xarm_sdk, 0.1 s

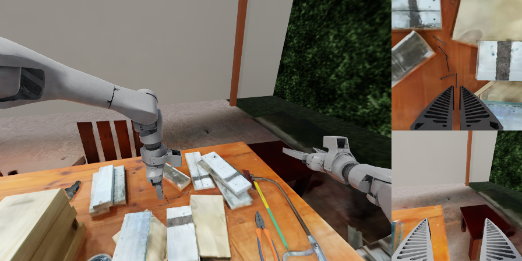R 469 -432 190, 95 0 -32, 0 -100 0, 119. L 340 173 62, 0 0 -100, -98 -21 0, 13. Base. Camera -119 25 589, 89 0 -45, 0 -100 -1
right.set_servo_cartesian([469.2, -432.2, 190.4, -179.9, -71.3, -0.3])
right.set_gripper_position(845)
left.set_servo_cartesian([339.6, 172.7, 61.8, -179.9, 0.2, -78.1])
left.set_gripper_position(93)
base.move(0.0, 0.0, 0.0)

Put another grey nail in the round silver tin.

right.set_servo_cartesian([469.3, -432.2, 190.2, -180.0, -71.3, -0.2])
right.set_gripper_position(844)
left.set_servo_cartesian([339.7, 170.0, 45.4, -180.0, 0.3, -78.2])
left.set_gripper_position(105)
